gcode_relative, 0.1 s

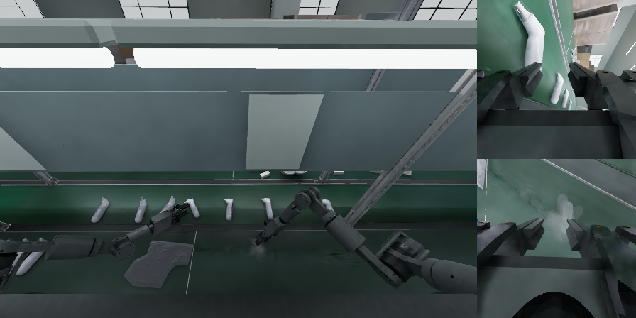R 445 -117 104, -3 36 -93, 47 -82 -33, 36. L 631 303 91, 73 -58 -38, 27 -27 93, 41. Base. Camera 102 1 936, 76 0 -65, 0 -100 0

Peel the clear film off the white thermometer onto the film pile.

M2
